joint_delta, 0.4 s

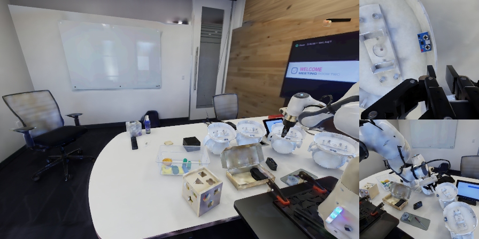R joints -90 55 55 -113 -94 144 -7, 536 -390 203, 28 -29 -91, -45 80 -40, 21. Camera -150 634 655, 89 -29 -35, -29 -96 3

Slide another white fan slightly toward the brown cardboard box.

R507510496510497496497499
